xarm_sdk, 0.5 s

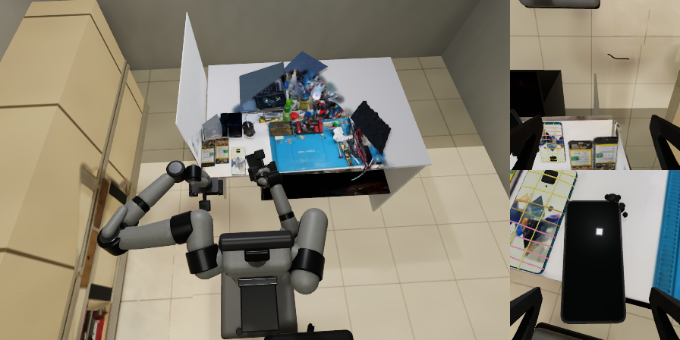R 483 -46 79, 63 15 -76, 24 -97 0, 89. L 309 188 216, 1 3 -100, -1 100 3, 89. Camera -158 4 1315, 46 -2 -89, -6 -100 -1
right.set_servo_cartesian([483.4, -46.4, 79.0, 179.6, -40.2, 14.2])
right.set_gripper_position(841)
left.set_servo_cartesian([308.8, 187.8, 215.8, 178.3, 0.4, -179.5])
left.set_gripper_position(841)

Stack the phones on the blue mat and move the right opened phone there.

right.set_servo_cartesian([505.3, -38.9, 41.2, 179.7, -39.7, 14.7])
